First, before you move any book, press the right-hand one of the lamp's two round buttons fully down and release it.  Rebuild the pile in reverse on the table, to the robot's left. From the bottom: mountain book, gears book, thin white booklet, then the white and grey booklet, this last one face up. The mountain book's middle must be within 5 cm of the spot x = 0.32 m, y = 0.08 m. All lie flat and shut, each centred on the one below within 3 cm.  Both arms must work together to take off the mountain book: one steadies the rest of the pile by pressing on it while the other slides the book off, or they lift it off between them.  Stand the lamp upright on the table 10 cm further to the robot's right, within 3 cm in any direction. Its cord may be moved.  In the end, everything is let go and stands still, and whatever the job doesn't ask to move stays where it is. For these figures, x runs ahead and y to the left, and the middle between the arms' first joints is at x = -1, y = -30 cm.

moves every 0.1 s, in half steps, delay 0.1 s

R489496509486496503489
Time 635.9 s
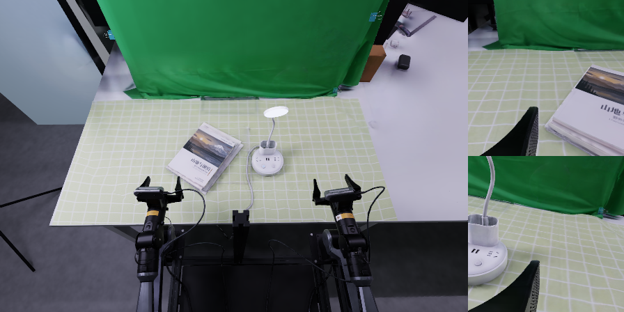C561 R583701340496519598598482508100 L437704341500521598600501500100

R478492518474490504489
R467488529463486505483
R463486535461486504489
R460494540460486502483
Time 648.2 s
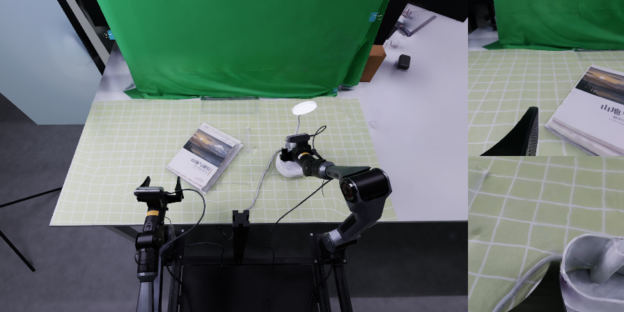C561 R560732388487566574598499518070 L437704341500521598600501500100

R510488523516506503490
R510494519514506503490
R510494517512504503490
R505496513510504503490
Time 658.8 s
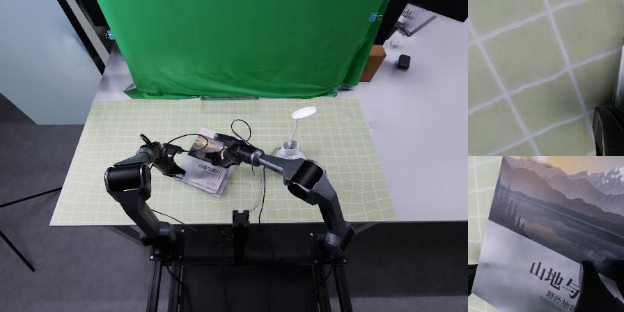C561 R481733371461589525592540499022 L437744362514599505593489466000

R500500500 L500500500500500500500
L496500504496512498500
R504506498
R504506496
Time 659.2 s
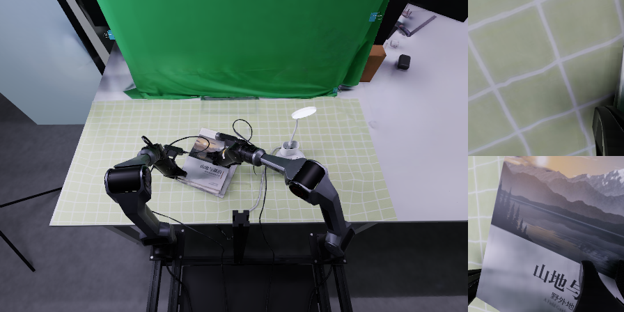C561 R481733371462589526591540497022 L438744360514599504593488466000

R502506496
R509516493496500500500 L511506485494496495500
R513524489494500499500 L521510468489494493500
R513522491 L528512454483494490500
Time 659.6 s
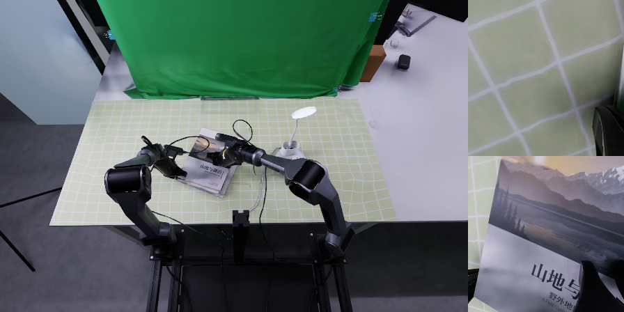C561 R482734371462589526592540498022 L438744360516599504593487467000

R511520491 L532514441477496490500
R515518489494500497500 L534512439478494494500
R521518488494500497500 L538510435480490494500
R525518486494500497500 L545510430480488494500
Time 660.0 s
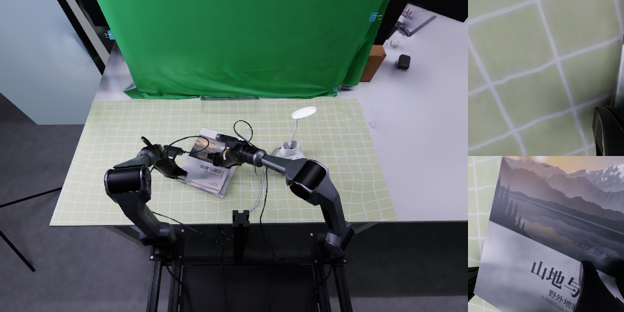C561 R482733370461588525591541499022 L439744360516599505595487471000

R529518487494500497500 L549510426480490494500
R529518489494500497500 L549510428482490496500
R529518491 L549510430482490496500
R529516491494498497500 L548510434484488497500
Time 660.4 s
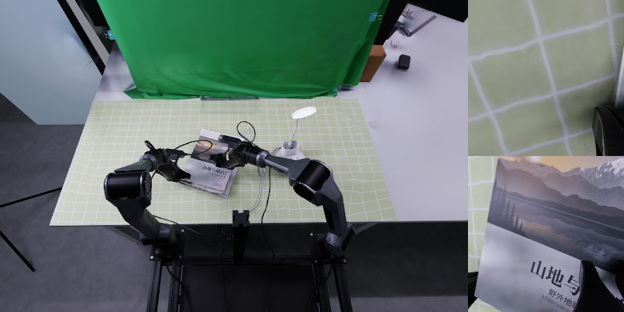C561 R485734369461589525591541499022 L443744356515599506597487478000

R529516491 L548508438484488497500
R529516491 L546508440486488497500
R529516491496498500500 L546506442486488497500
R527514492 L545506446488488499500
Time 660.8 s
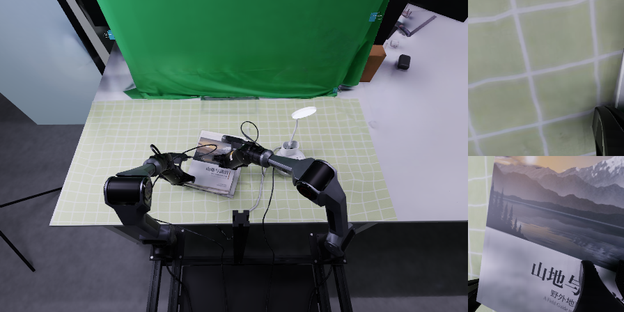C561 R488734368460589524591541501022 L447744352514599507598487485000

R527514492 L545506450490488499500
R525514492 L540506456492490499500
R523514494496500498500 L534506459492492499500
R500500500500500500500 L500500500500500500500
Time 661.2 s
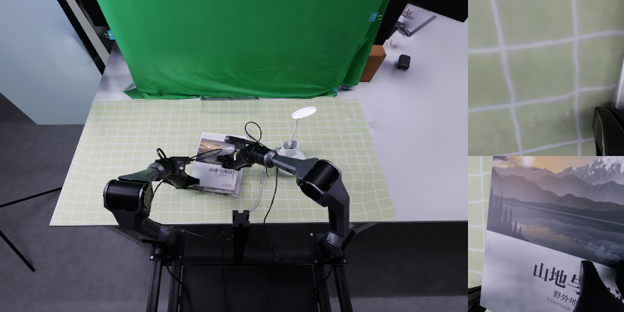C561 R491733368460588523591541502022 L450744349513599508599487491000

R500500500 L500500500
hold
hold
hold
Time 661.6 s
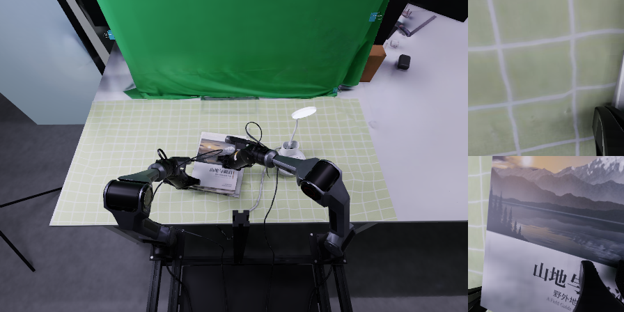C561 R491733368460589523591541501022 L451744349513599508599487490000

R508488501 L485484509500500498514
R516474499500502502500 L470470519500500498505
R524476498498502504500 L478450540505500490500
R534482503499504508500 L495434556513500485500
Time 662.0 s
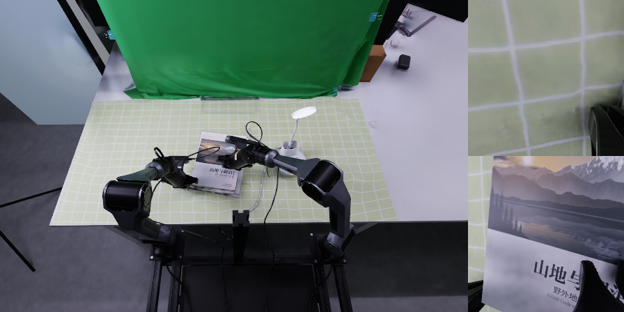C561 R492731368459588523591542502022 L448741351515599506599486491001

R538494503497506508500 L506432561516500483506
R538500502497506510500 L516438566518500482514
R536496505499506510500 L521446572520500480513
R531494507501506510500 L522454570520500480506
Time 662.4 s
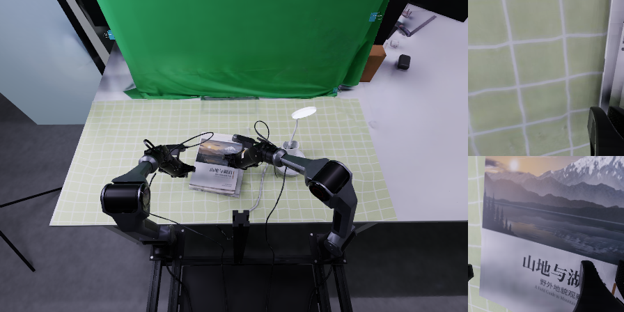C561 R498731367457587522590545499022 L450732361525596515597476490013

R528498507501506510500 L526470569518500480514
R524500506501504508500 L526484565516500479514
R520502506501504506500 L525490559516500481508
R518502506501504506500 L521490554515500485500
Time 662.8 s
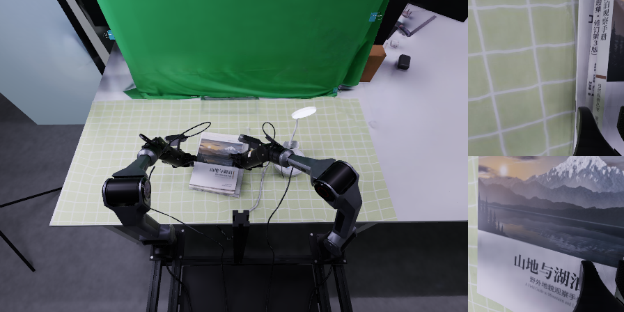C561 R502731367454586522588548497022 L454730370537591521593465488026

R514500505502504504500 L512490543515498491500
R510502505 L509496535513498493506
R508502505 L509500529511498495506
R508504505 L508502525508500497500
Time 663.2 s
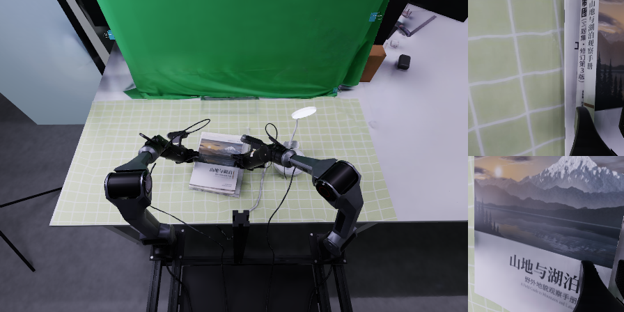C561 R503732367453586522587549496022 L457730375541587526591461487031

R508504505 L508502523508500497500
R508504505 L508502523508500497500
R508506505 L508502523508498497500
R508506505 L508502523508498499500
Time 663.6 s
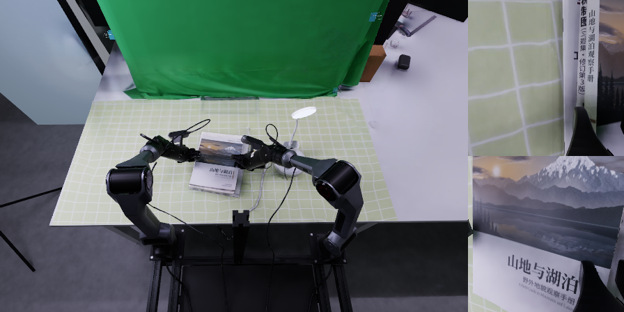C561 R503732367453585522587549497022 L458732377543586527590459487032

R506504505 L506498517506500499500
R506504505 L505496513
R506504505 L503492510
R506504505 L501492508
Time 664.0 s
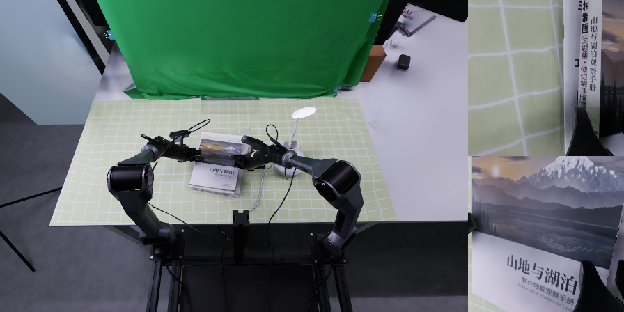C561 R503732367453585523587549497022 L459733378544585528590458487032

R506504505 L501490508
R506504505 L501490508
R506504505 L501492508
R506504505 L501492508
R506504505 L501492508
R506502505 L501492508
R504502502 L501492508
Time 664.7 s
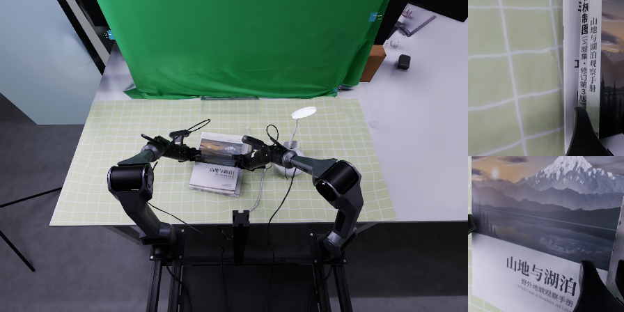C561 R504733368453585523587549496022 L459733379544585528590458487032

L501492506
L502494504
L500496502
L500496502
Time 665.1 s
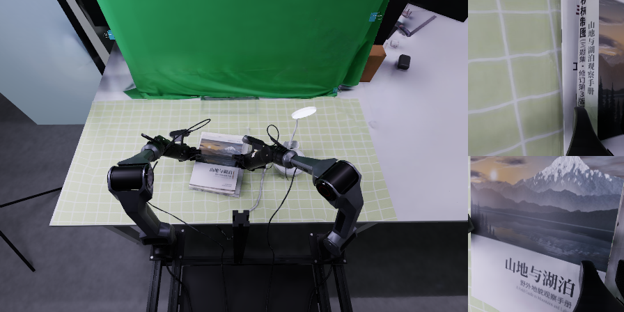C561 R504733368453585524587549496022 L459733379544585529590458486032

L500496502
L500496502
L500496502
L500496502
L500496502
L500496502
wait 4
R506514503 L506510505
R510530503498500500500 L511524509
R506534501494498497500 L516528501496500502500
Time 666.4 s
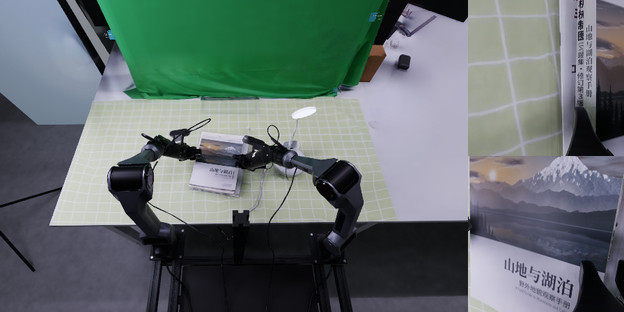C561 R505734368452585524587550496022 L460733380544585530590459485032

R501534494492498495500 L517528494494502503500
R486518497496500498500 L524520484492504499500
R474502502500500500500 L530516477490504495500
R467492505502500504500 L537512465485508493500
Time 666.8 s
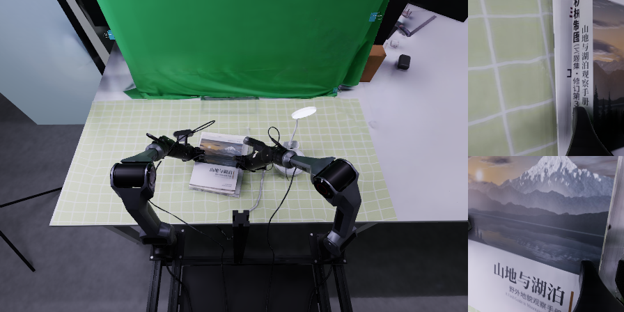C561 R504736368453585523587549494022 L462735381543585530590460485032

R463484507505500507500 L548512456481510488500
R463478509507500509500 L559512443477514484500
R461472512509500509500 L566510436474518481500
R458460518513502511500 L565500444478516480500
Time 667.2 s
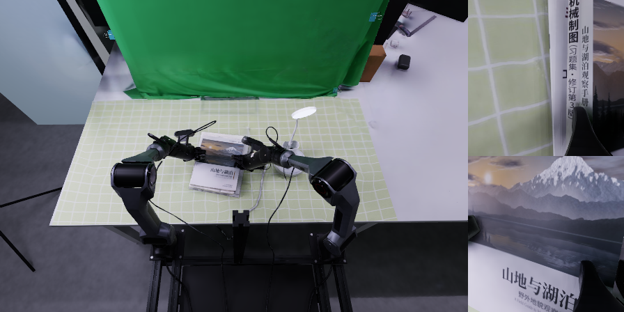C561 R503736369453585523586550494022 L463734380544585529590459485033

R456448522515502513500 L565490452482516480500
R456432524516502518500 L565474454483514484500
R454414524518500522500 L562458458485512489500
R453398526520500524500 L560444459487512491500
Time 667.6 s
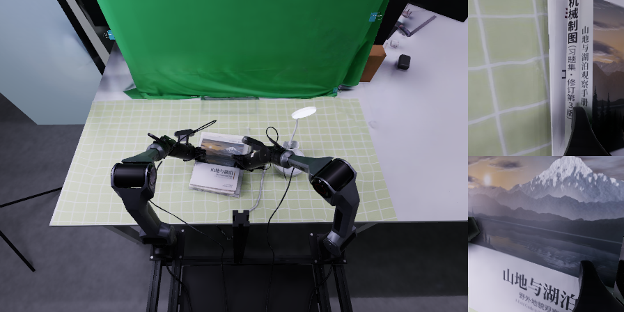C561 R503736369452585524586551492023 L464733381543585530590459486034

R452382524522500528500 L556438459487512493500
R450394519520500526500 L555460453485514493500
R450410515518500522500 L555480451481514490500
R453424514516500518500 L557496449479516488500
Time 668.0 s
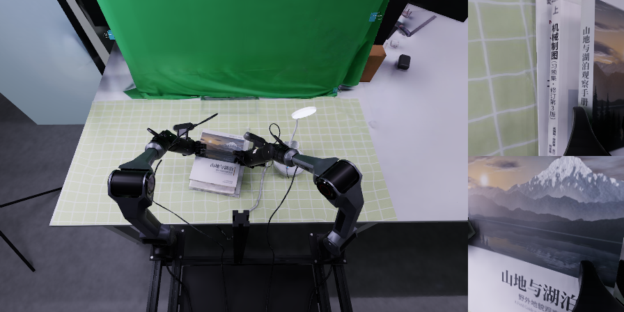C561 R503730371448582526583555493023 L464725382541585533591462486034

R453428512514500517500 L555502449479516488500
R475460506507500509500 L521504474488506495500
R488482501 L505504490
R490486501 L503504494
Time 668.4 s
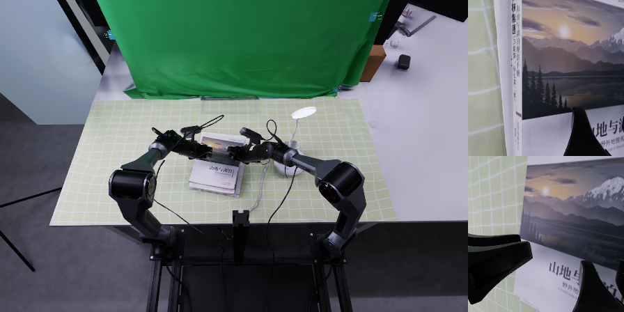C561 R497722372443576531579561497023 L471724376547585523588456483034

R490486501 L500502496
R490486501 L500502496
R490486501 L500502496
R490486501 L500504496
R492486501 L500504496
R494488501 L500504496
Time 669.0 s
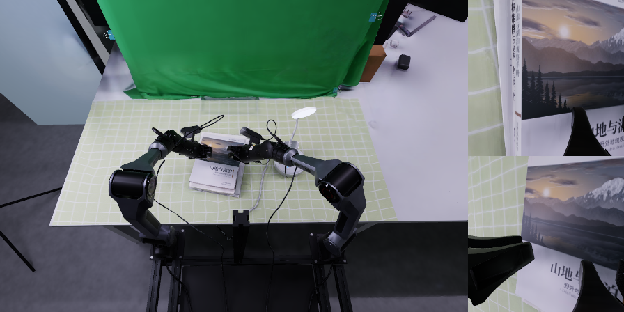C561 R497722373443576531579561496023 L471724376547585523588456483034

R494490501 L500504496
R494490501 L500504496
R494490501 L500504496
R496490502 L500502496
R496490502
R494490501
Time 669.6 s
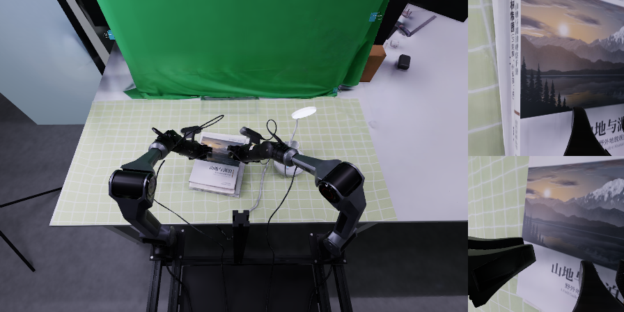C561 R497722373443576531579561496023 L472724376548585522588455483034

R494490499
R494490499
R494490499
R496490502
R496490502
R496490500
R511508495499498494500 L479510514504498502500
R525522490495498487500 L461516527508498503500
R531530487492500483500 L453518534510498505500
R530530485491498485500 L461512531508498503500
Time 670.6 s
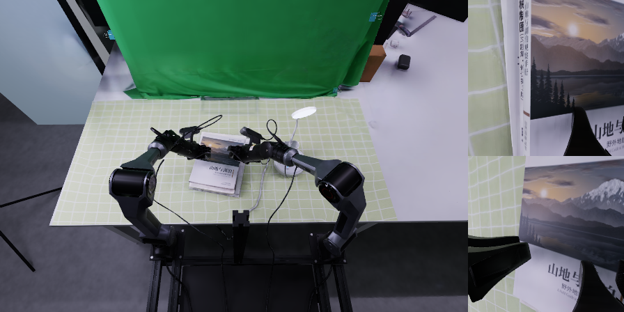C561 R499723372445578531581558496023 L468727377547585522588456483034

R525532488491500487500 L469512529508496503500
R521532490493498489500 L474514526508496503500
R519534490495498489500 L478516524508496503500
R517534490495498489500 L480514522508498501500
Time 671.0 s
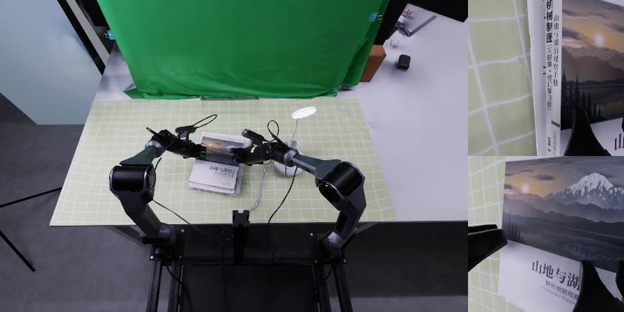C561 R501726371449581529583555495023 L464729380546585524589457483034

R515534491495500491500 L482512518506498501500
R515532493495500491500 L482512516506498501500
R515532493495500493500 L482512516506496503500
R513532495495500493500 L482512516506496503500
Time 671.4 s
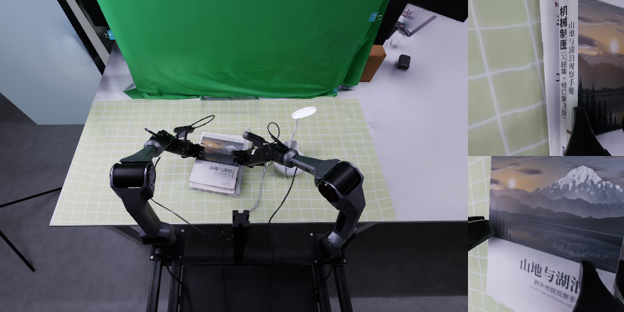C561 R503729370451583528585552494023 L462731382546585526589458482034

R512526497497500494500 L487508513
R508520497 L489506509
R506516499 L493502505
R506514499 L493502505
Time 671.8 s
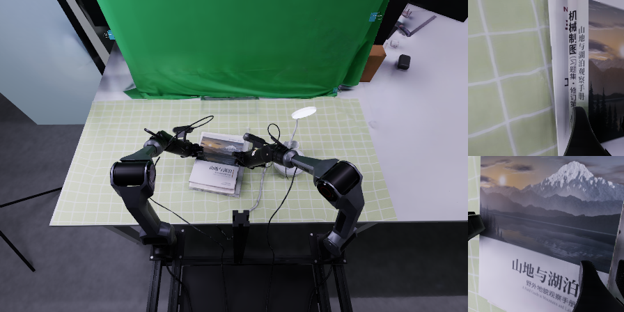C561 R504731370452584527586551493023 L461732383545585527589458482034

R506514499 L493502505
R506514499 L493502505
R506514499 L493502505
R506514499 L493500505
R506514499 L496500504
R506514499
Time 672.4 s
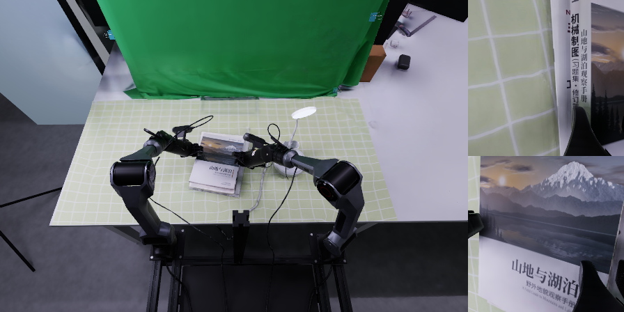C561 R504731370452584527586551493023 L461732383545585528589459482034

R506514499
R506510499
R504506498
hold
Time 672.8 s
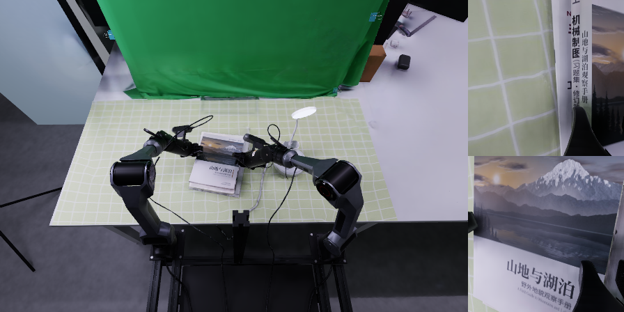C561 R504732370453584526586550493023 L461732384545585528589459482034

hold
hold
R504520498 L500514496498502500500
R506538497496500498500 L503528494496502502500
R503540492494498495500 L507530491494502501500
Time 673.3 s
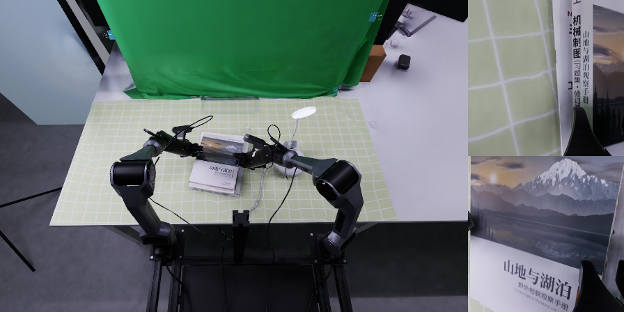C561 R505735369454585526587549493023 L460734383545585528589459482033

R497532490492498495500 L513528487494502501500
R482512496498498500500 L526516480492504497500
R472504501500500502500 L538510475492506495500
R465496507503500506500 L548508462487510491500
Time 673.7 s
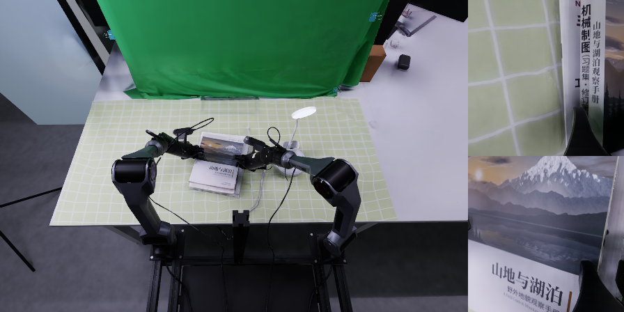C561 R505736370455585525587549492023 L462736383545585527589459483033

R463486509505500509500 L552508455483512488500
R469488505505500507500 L546508456483512490500
R469482505505500507500 L555506449481516486500
R467476507507500509500 L562506441479518486500
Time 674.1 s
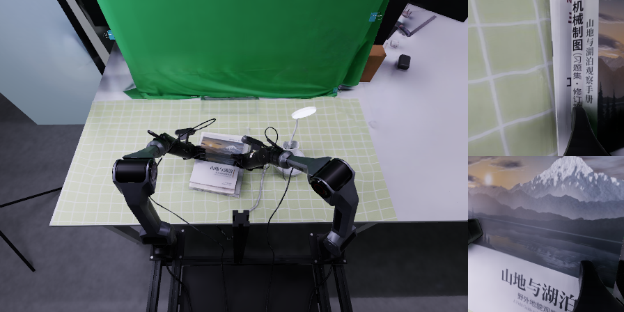C561 R503736371454585527586550492023 L463736382545585526589458483034

R463472511509500511500 L568506436477520484500
R463470511509500511500 L570506434476518482500
R458456516513500513500 L571492444482518482500
R456440524517502516500 L573480452486518481500
R456442524517502516500 L573482452484518480500
R456444522517502516500 L573484451484518480500
R456444522517502516500 L573484451484518480500
R456444522517502516500 L573484451484518480500
R456444522517502516500 L571484450484518480500
R456444522517502516500 L571484450484518480500
R456444522517502516500 L573484451484518480500
R456444522517502516500 L573484451484518480500
R456432522516502518500 L571472452485516485500
R456420524518502520500 L568460456487516487500
R456410524518502522500 L568450458487514489500
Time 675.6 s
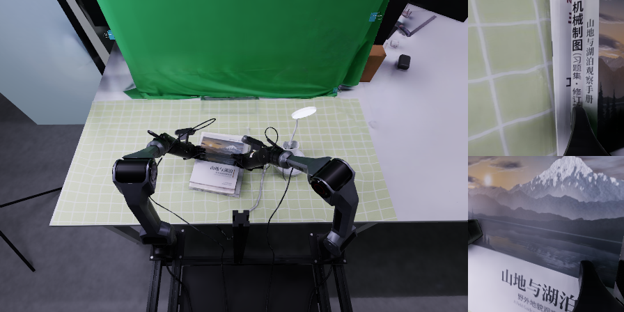C561 R503736371454585527586550492023 L463735382545585527589458484034

R454400524520502524500 L566444462489516491500
R454392522520502526500 L564442464491516491500
R452390522520502528500 L562442464491516491500
R454400520518502526500 L562456462489516489500
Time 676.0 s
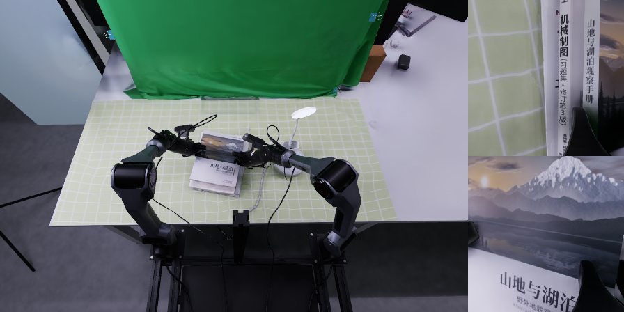C561 R503732372451583529585553492023 L463729383542586529591461484034

R452410518518500524500 L562470460487516489500
R454418516516500520500 L562480458485516489500
R454420516516500520500 L562482458485516487500
R452420516516502520500 L562484458487516487500
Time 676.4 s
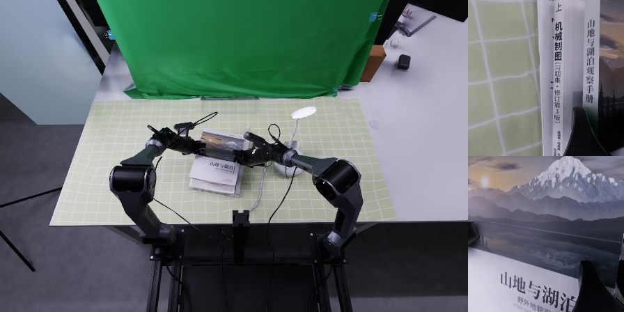C561 R503731372450582528584554491023 L463727383542586529591461485034

R452420518518500520500 L562482460487516487500
R452420518518502520500 L562482460487516487500
R454420518518500520500 L562482460487516487500
R436416516518500520500 L546480456487516487500
R418412515520498522500 L530478453487514485500
R391406510520498524500 L507480448488514483500
R369408506520496524500 L491484447486514483500
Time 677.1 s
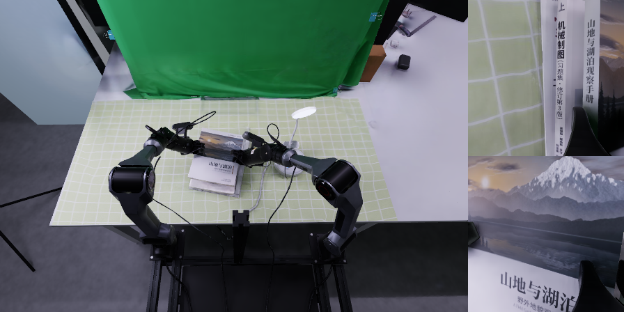C561 R499730372449581529583555493023 L460726383542586530591461485034

R377412507520496524500 L501488448486514481500
R375410503520494524505 L501490446486514481500
R369406500520494526505 L499490444486512479500
R389408502518496526500 L519488448486514479500
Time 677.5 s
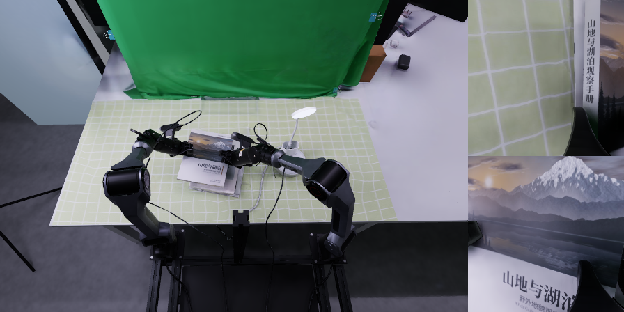C561 R488729371448581528583555495028 L448726381542586530591460487034

R384408499518494526500 L517488449486514479500
R403408505518496526500 L534488453486516479500
R388408500518494528500 L520488454488514477500
R374408492518494528500 L506488452488514475500
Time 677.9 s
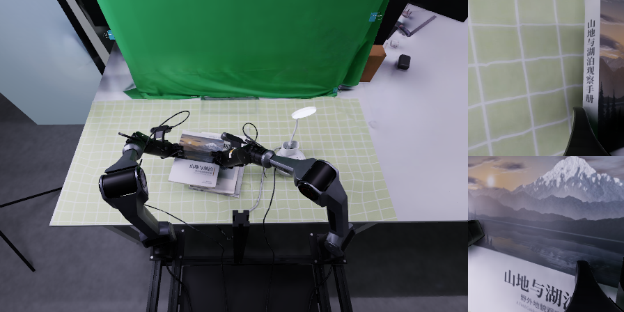C561 R480729370448581527584555496029 L441726379542585531591460489034

R386408493518494528500 L520490454488514477500
R384408489518494528500 L520490456486514477500
R377408487516492528500 L512492457486514475500
R388406490515494530500 L524492460486514475500
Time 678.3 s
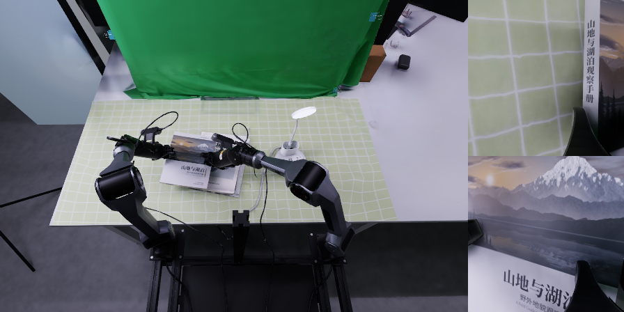C561 R471730368448582525584554498029 L431726377542585533591459491034

R379404485515492530500 L514490461488516475500
R377404483515492532500 L511490463490516475500
R391402484515492532500 L525488464488516475500
R383408479515490532500 L519494464490516475500
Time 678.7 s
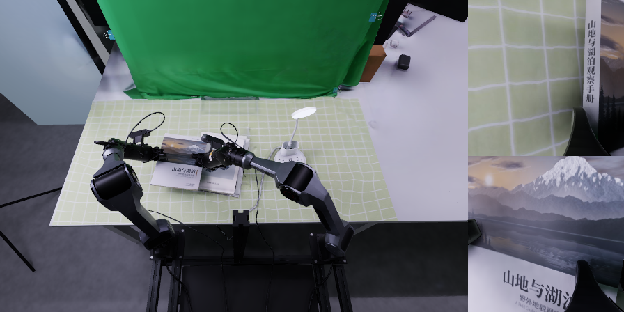C561 R462730367448582524584554500029 L422727376542584535590458493034

R374410474513490529500 L505498464490516475500
R386410475513490529500 L519496468490516475500
R386410471513490529500 L519496468490516475500
R388426472513490529500 L519514470490516475500
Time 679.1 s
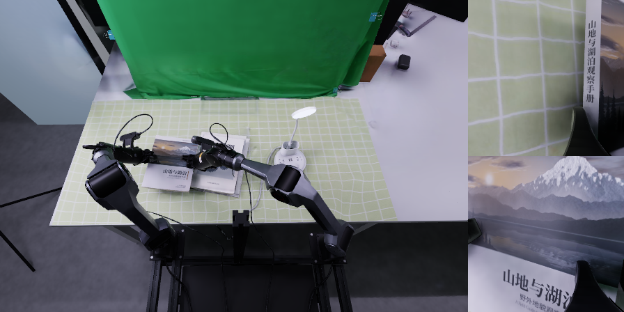C561 R453731367448582522585553501029 L413728374542584536590457495034

R382442471513490529500 L511528471492514475500
R386450469513490529500 L515536471492516477500
R406434473513490529500 L534520477492516477500
R414420476513492531500 L542506482494516477500
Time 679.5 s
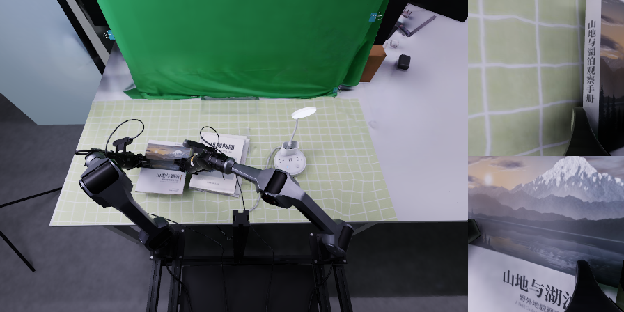C561 R445738365448583521585553503029 L405735372542584535590456497034

R414410474513490531500 L544498484494514475500
R420416475513492529500 L550504483494516475500
R430424473511492529500 L558510481492516475500
R438426474512492527500 L566510482492518475500
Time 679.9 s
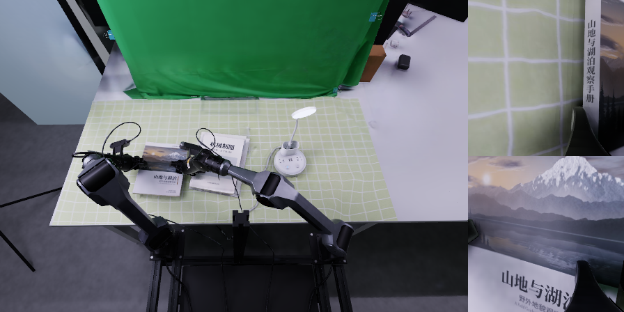C561 R443741365448583520585552503029 L402737371542584535590456497034

R440420476511492529500 L568504484492516475500
R438420476511492529500 L568502484494514477500
R438424476513492529500 L568504484494514477500
R440426476512492527500 L566506484494514477500
